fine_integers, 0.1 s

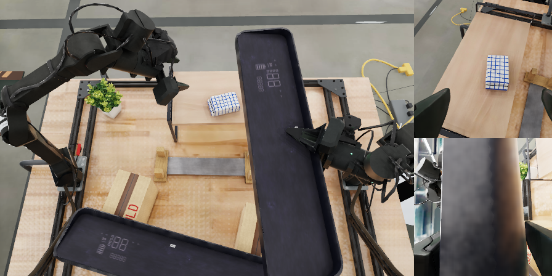R -25 -166 387, 46 88 -15, -1 -17 -99, 53. L 173 85 347, 24 -69 -68, -94 -33 0, 80. Camera -305 13 1015, 41 0 -91, 0 -100 0
-2517,-16555,38668,-17046,3590,-4014,5348,17303,8482,34702,20546,-14627,8926,8027

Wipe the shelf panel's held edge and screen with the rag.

-7462,-15095,37018,-17050,1927,-2329,4010,15456,13893,37944,20233,-13866,9769,8074
